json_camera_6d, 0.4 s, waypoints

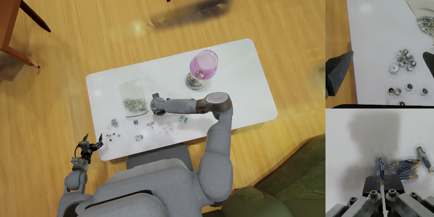R -24 25 1232, 0 15 99, 95 -30 5, 8. L -440 165 1038, 2 -70 71, 100 0 -2, 88. Camera 1232, 0 -15 -99
{"right": {"position": [-0.024, 0.025, 1.232], "rotation": [-0.302, -0.942, 0.144, 0.953, -0.298, 0.049], "gripper": 0.008}, "left": {"position": [-0.440, 0.165, 1.038], "rotation": [-0.016, -0.710, -0.704, 1.000, 0.001, -0.024], "gripper": 0.088}}

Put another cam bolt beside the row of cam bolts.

{"right": {"position": [-0.023, 0.025, 1.229], "rotation": [-0.302, -0.942, 0.144, 0.953, -0.298, 0.049], "gripper": 0.000}, "left": {"position": [-0.440, 0.165, 1.038], "rotation": [-0.016, -0.710, -0.704, 1.000, 0.001, -0.024], "gripper": 0.088}}
